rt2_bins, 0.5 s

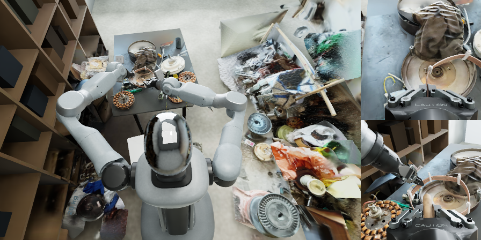R 666 165 158, 60 58 -54, 64 -76 -11, 18. L 749 258 115, 56 -11 -82, -9 -99 7, 3. Camera -184 -24 1177, 47 -2 -88, -6 -100 0

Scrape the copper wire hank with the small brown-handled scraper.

0 75 138 50 134 125 178 255 182 134 106 91 99 176 255
